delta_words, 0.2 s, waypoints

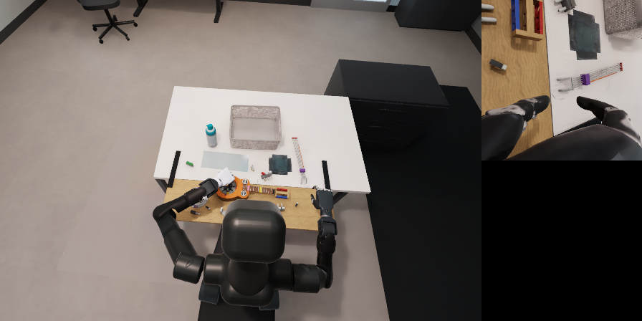R 392 1112 483, -27 72 64, 12 -63 76, 27, tips -16 94 167, -16 145 178, -33 104 137, -39 104 115, -53 104 115. L -55 1182 565, 0 100 -1, 85 1 53, 18, tips 42 111 147, 41 158 145, 50 116 106, 63 116 91, 86 113 82. Camera 1286, 2 86 52, 100 -2 0

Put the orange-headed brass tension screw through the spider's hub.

R up 1 tipaway 0 open 6t500501500 L right 2 up 1 away 1 tipaway 0 close 18t500499500i500501500l500500500
